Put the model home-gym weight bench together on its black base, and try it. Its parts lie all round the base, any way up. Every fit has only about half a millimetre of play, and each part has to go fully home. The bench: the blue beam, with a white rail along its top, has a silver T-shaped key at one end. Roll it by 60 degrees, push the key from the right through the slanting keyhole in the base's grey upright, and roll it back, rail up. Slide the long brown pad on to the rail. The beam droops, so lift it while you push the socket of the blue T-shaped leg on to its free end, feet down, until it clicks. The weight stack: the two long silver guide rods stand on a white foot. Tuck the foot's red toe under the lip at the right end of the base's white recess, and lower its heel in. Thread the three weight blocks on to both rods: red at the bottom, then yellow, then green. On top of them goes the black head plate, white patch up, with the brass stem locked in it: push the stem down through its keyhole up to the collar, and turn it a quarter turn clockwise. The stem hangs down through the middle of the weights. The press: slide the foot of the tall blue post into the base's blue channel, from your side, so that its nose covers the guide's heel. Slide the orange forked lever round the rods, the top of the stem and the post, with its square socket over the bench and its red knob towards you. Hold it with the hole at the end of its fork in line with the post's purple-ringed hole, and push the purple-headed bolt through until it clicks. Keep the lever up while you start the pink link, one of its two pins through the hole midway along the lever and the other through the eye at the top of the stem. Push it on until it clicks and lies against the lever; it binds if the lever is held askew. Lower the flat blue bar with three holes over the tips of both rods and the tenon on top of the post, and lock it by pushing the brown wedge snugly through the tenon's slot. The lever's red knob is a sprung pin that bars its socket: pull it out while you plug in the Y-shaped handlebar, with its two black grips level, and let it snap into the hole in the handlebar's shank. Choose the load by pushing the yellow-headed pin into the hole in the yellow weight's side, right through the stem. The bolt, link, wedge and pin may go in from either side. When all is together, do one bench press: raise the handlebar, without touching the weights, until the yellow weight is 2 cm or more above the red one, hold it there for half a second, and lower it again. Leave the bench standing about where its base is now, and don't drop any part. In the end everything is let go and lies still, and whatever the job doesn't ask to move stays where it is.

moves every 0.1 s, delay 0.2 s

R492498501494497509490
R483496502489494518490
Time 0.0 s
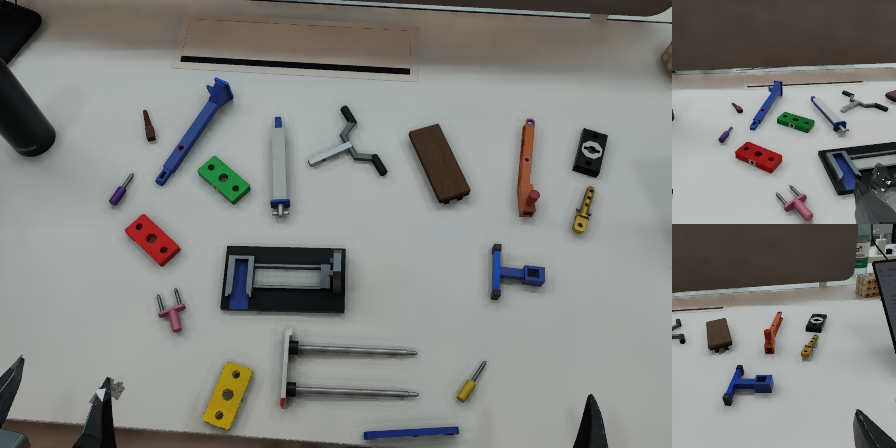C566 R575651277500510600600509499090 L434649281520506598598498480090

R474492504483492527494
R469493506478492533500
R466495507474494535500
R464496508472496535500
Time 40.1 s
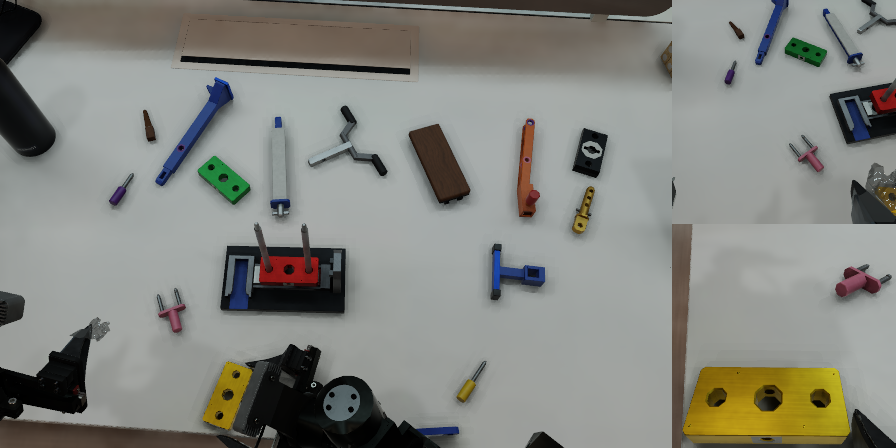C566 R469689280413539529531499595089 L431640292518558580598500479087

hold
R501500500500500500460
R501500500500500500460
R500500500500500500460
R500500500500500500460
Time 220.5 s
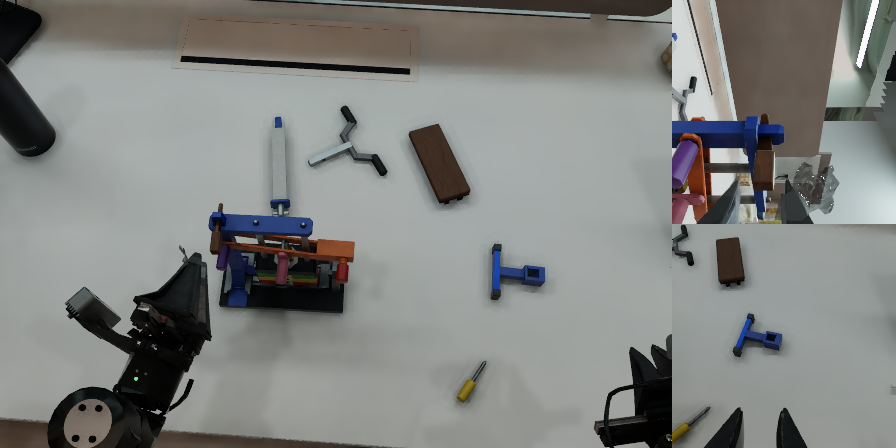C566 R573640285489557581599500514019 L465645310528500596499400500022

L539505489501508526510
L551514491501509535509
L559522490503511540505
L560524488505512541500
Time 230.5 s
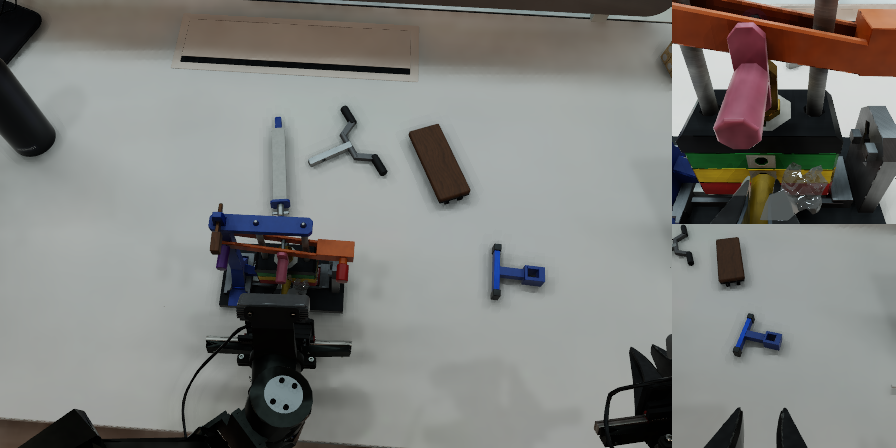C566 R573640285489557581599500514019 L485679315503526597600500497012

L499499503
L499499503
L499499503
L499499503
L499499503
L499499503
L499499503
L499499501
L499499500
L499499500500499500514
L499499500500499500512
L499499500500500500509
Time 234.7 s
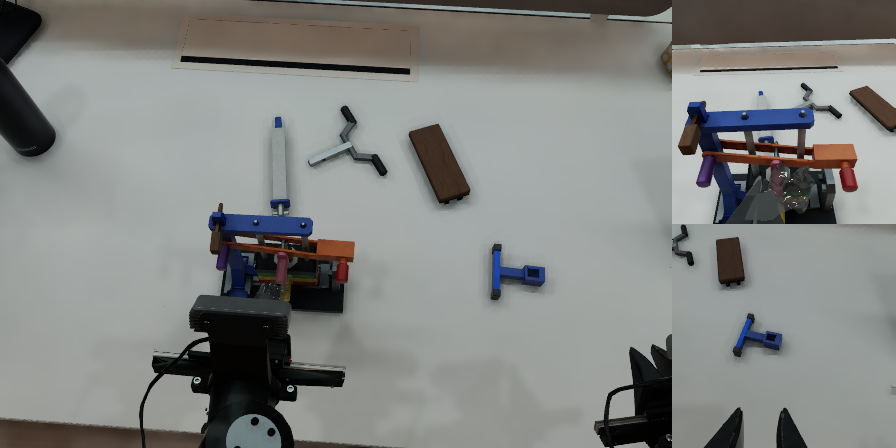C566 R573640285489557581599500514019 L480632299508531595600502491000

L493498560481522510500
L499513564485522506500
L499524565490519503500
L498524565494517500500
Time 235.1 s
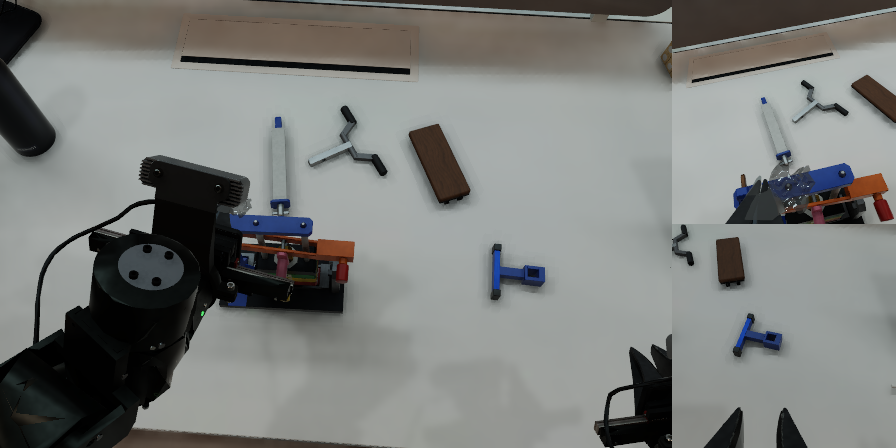C566 R573640285489557581599500514019 L475626321522552583595508470000

L498528563497514498500
L498533561499512497500
L501542556500510498500
L504547551501508498500
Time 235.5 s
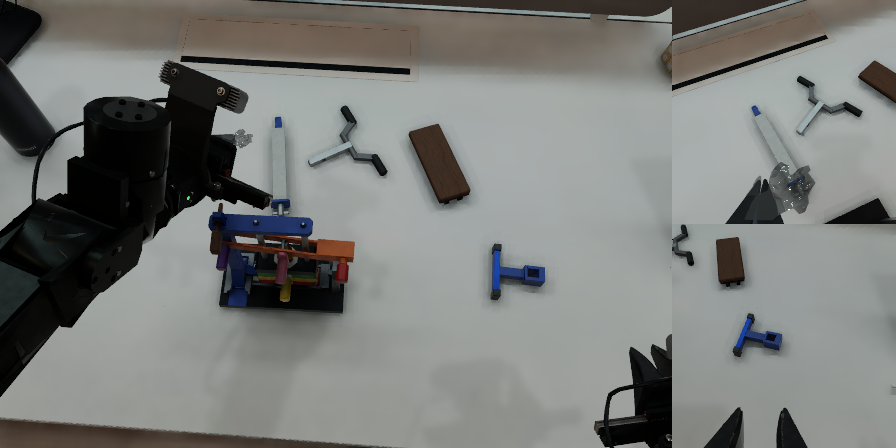C566 R573640285489557581599500514019 L472639346534558574590504456000

L505552545501507498500
L504555542502506498500
L502554535502505498500
L501553529502504498500
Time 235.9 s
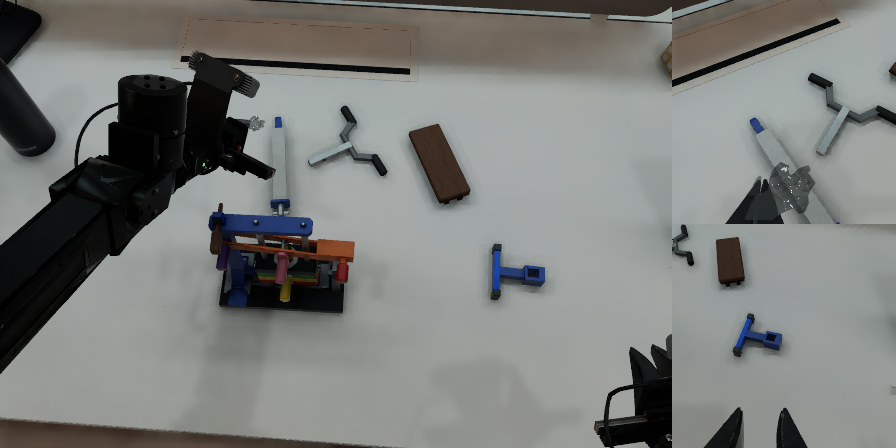C566 R573640285489557581599500514019 L473662363540559570587501450000

L501540520503503498500
L501529513503503499500
L502511508503503499500
L503501504503503499500
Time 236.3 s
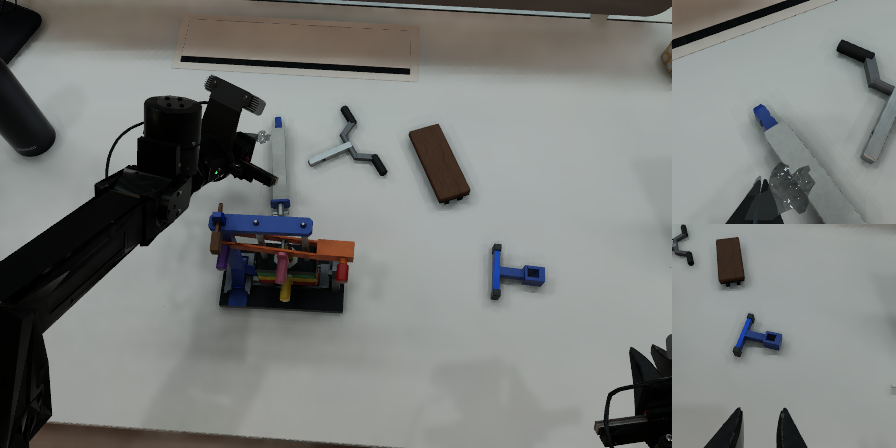C566 R573640285489557581599500514019 L471681370541559569586500449000

L503495503503502499500
L503496503
L502498502
L502498502
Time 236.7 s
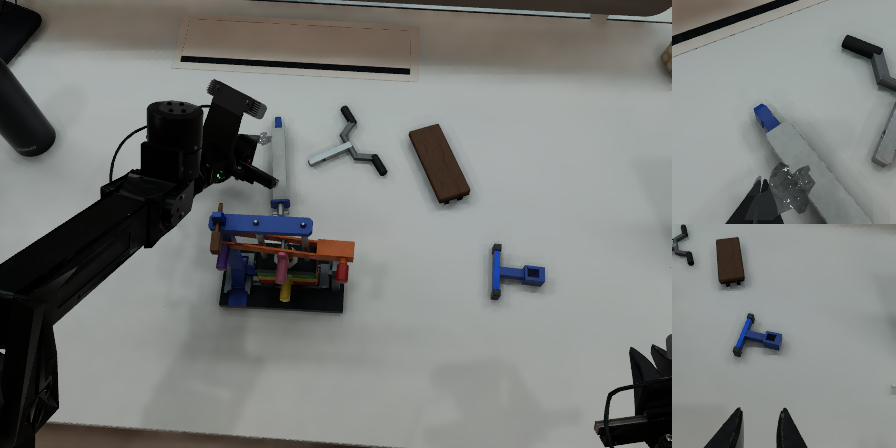C566 R573640285489557581599500514019 L472682371542558569585500448000

L501498501
hold
hold
hold
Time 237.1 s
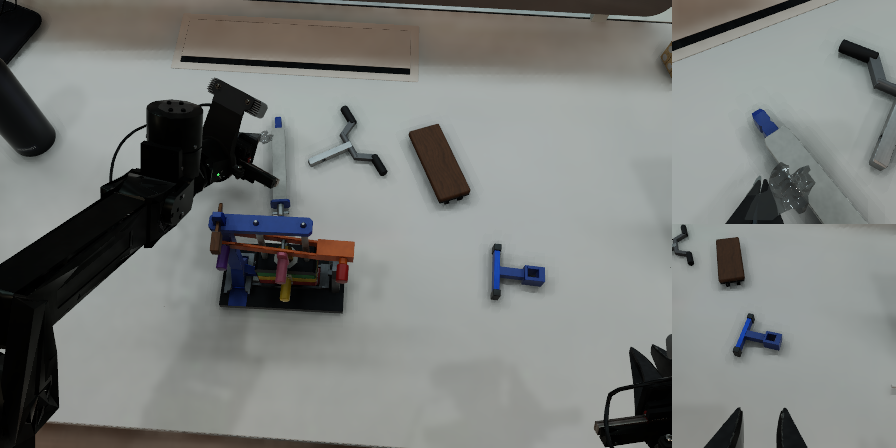C566 R573640285489557581599500514019 L472681371543557570585500447000

hold
L502510501
L503519501499501499500
L502516500
L504512502
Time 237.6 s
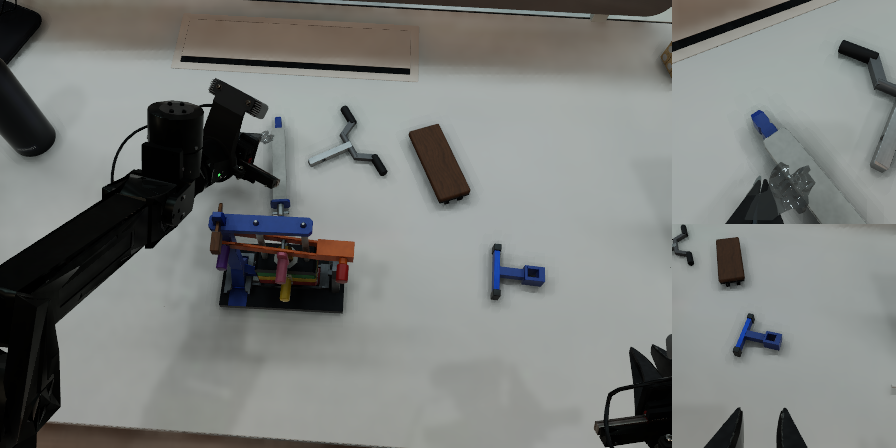C566 R573640285489557581599500514019 L473685372544557569585500447000

L505509506
L504508504
L505505504
L506499507
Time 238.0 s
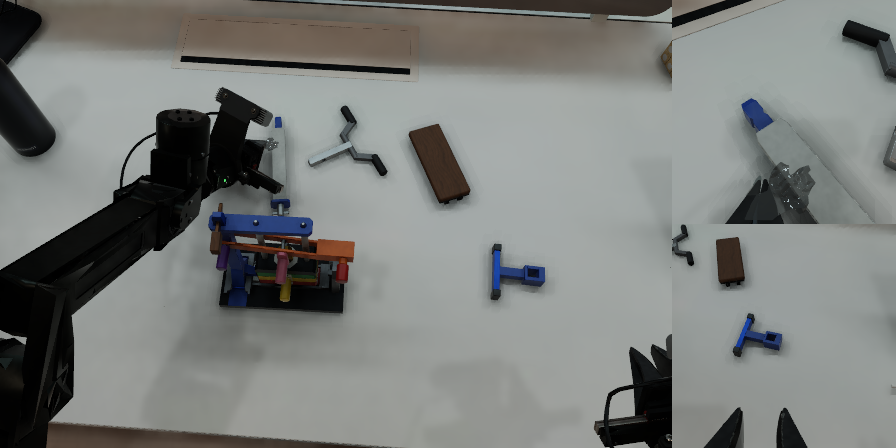C566 R573640285489557581599500514019 L474690373545558568584499446000

L506499506
L503502502
L503503502
L504502504
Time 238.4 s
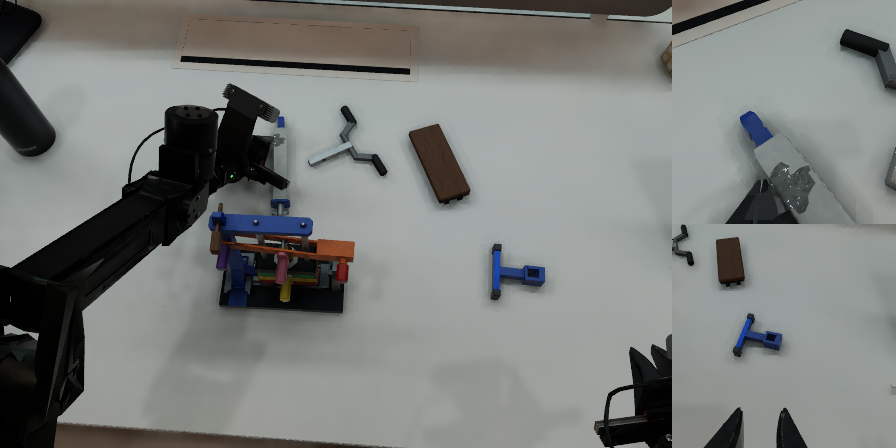C566 R573640285489557581599500514019 L476689375545557569584500445000

L505502505
L504502504
L502502501
hold
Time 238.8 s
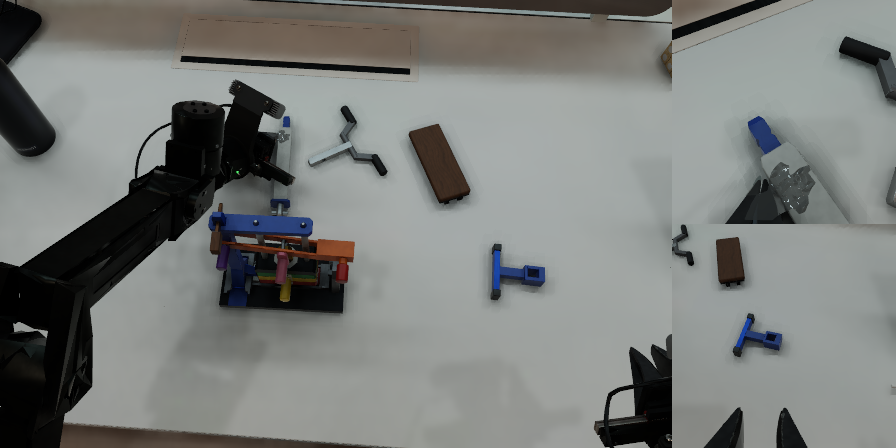C566 R573640285489557581599500514019 L478689377545557569584500445000

hold
hold
L494490494
L489478488
L487467486
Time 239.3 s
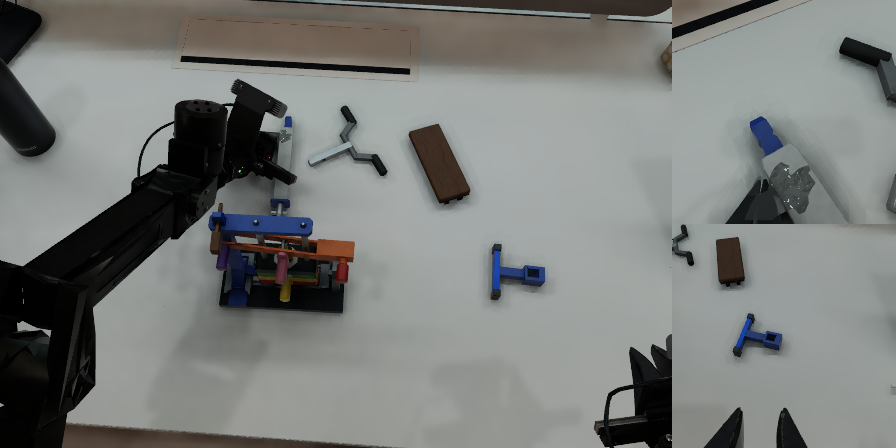C566 R573640285489557581599500514019 L478690376545558568584500446000

L487461487
L492477491
L497492495
L500500497
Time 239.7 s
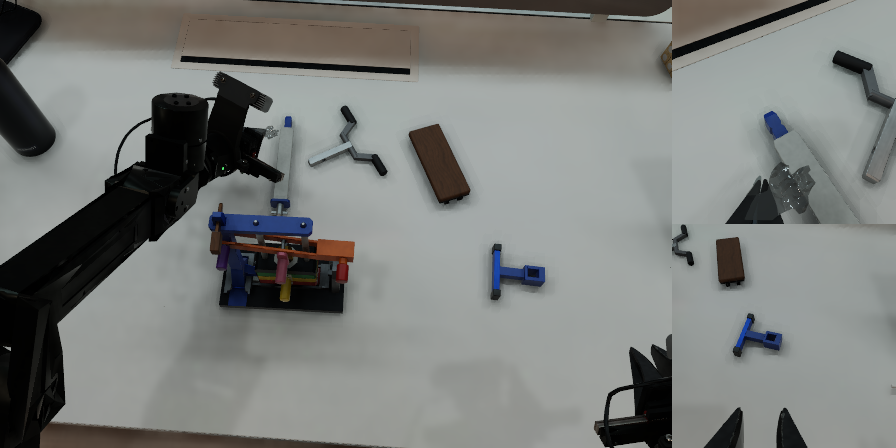C566 R573640285489557581599500514019 L473678372544557569585499447000

L501499498
L501498498
L501498499
L500497499
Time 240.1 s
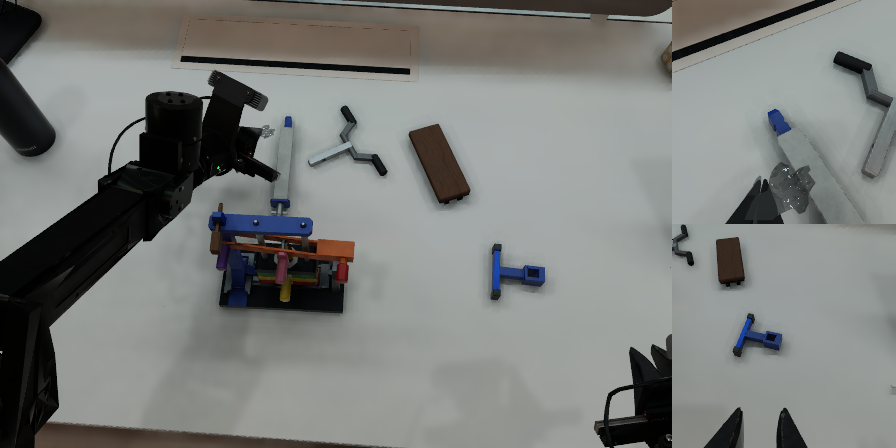C566 R573640285489557581599500514019 L473679372544558569585499447000

L500497500
L500498500
hold
hold
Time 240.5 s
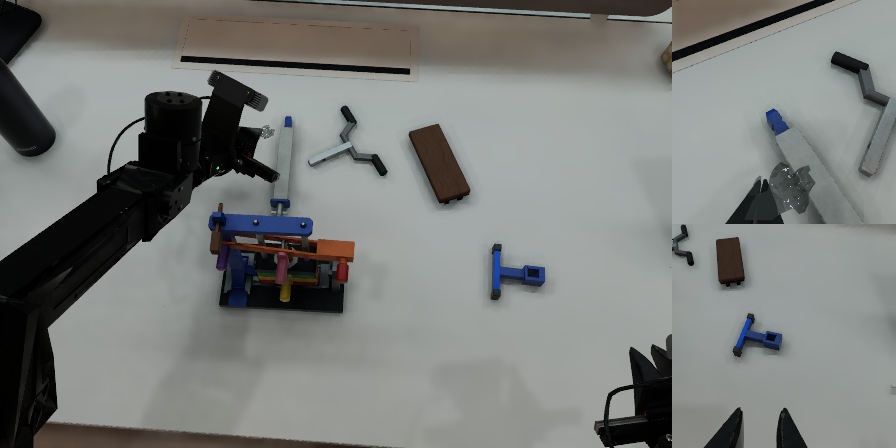C566 R573640285489557581599500514019 L473678371544558569584499446000

L503500505500509501500
L506501509500518501500
L505511508500520501500
L500525503498518501500
L501522499498511501500
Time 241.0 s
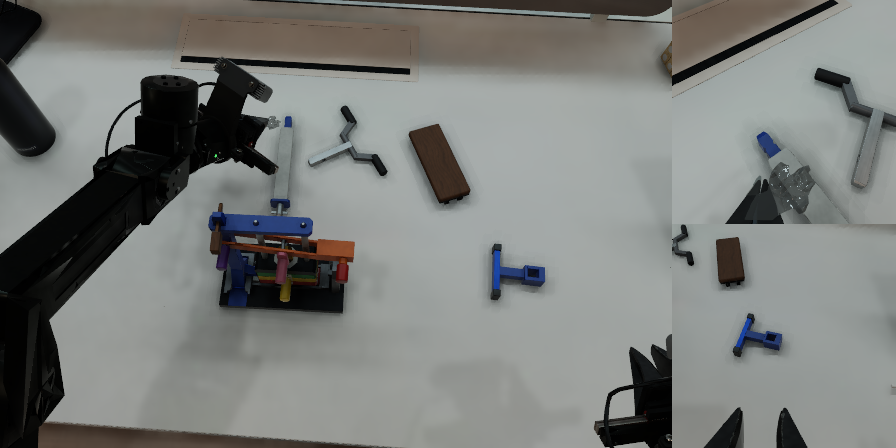C566 R573640285489557581599500514019 L475676375555556562574500433000

L502511498499505500500
L503502499
L502501500
L501502501
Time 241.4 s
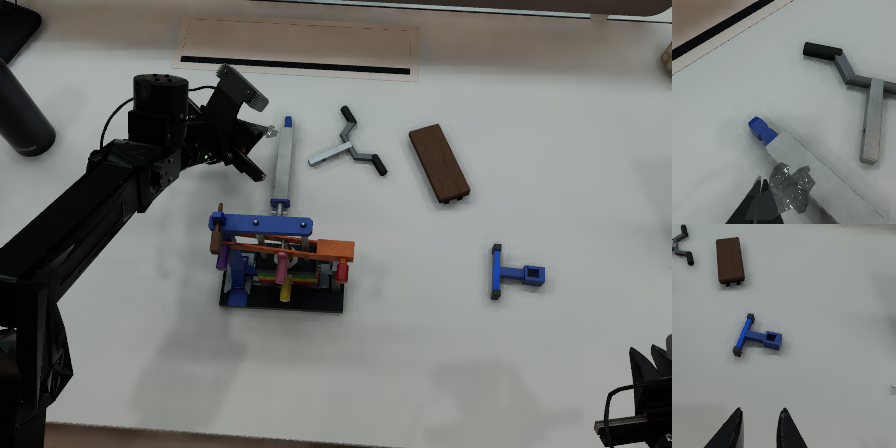C566 R573640285489557581599500514019 L475681374560557556568499427000

L500502501
hold
L500502500
L500502500
hold
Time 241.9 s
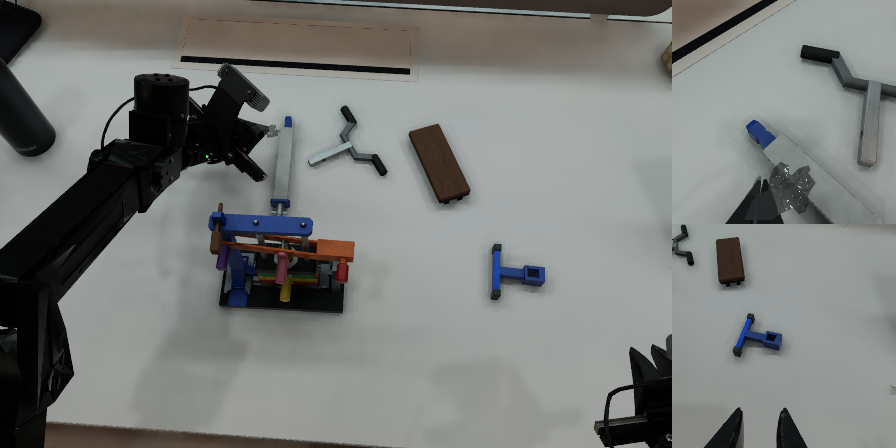C566 R573640285489557581599500514019 L475682374561557555568500426000

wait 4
L501509500
L502518500
L501516499
L503515500
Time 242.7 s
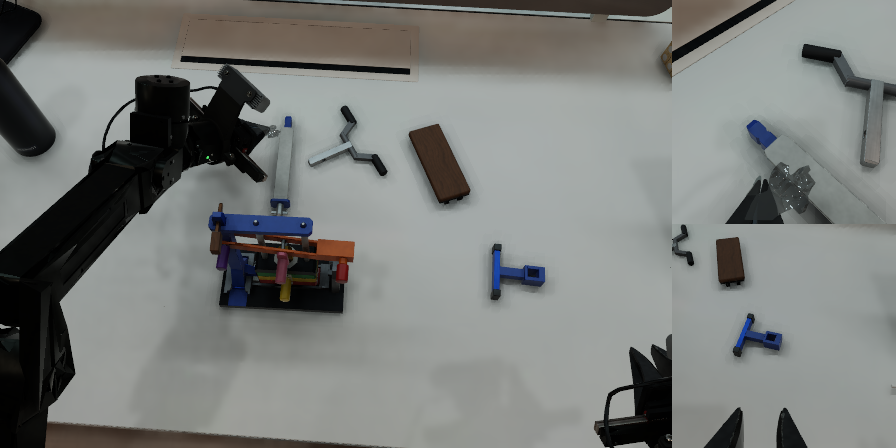C566 R573640285489557581599500514019 L475684375561556556568500426000

L506512503
L506510502
L507505502
L507499505
